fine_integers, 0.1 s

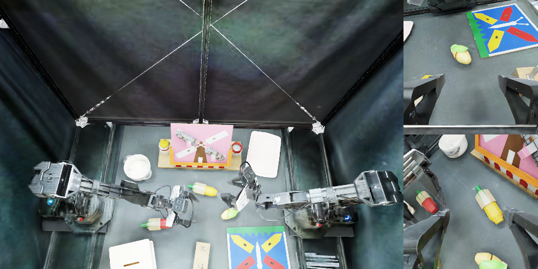R 59 -92 192, 35 78 -52, 74 -57 -36, 69. L -19 15 133, -9 -85 -52, -99 16 -7, 69. Camera -217 18 1244, 43 -2 -90, 2 -100 3
5890,-9209,19214,-21197,-7871,-8931,6869,-1866,1490,13274,14326,-17480,8845,6940

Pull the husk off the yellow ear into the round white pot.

5890,-9209,19214,-21197,-7871,-8931,6869,264,814,12774,15327,-17843,8864,6940
